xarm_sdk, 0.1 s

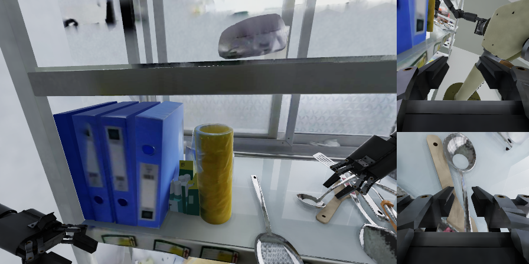R 586 -427 33, 6 60 -80, 89 32 31, 31. L 363 269 37, -25 -95 -19, -92 17 36, 54. Base. Camera 106 1 403, 95 3 -32, 2 -100 -2
right.set_servo_cartesian([586.2, -427.1, 32.6, 158.8, -30.8, 121.1])
right.set_gripper_position(343)
left.set_servo_cartesian([363.4, 269.1, 36.6, 118.2, -65.9, -40.9])
left.set_gripper_position(596)
base.move(0.0, 0.0, 0.0)

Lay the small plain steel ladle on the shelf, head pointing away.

right.set_servo_cartesian([586.2, -427.1, 32.6, 158.8, -30.9, 121.0])
right.set_gripper_position(0)
left.set_servo_cartesian([363.3, 269.2, 36.5, 118.2, -65.9, -40.9])
left.set_gripper_position(604)
